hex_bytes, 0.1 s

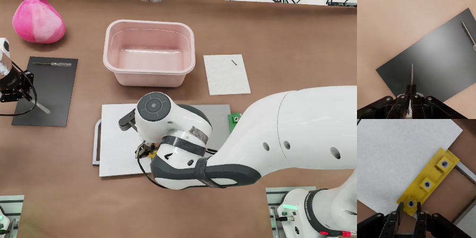R -2 794 208, 0 100 0, 74 -1 67, 25. L -445 773 373, 0 100 0, 57 0 82, 2. Camera 859, 9 92 37, 99 -10 0

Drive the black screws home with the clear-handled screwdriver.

83380073083F835858B4477C8557827D37C47BCFE9
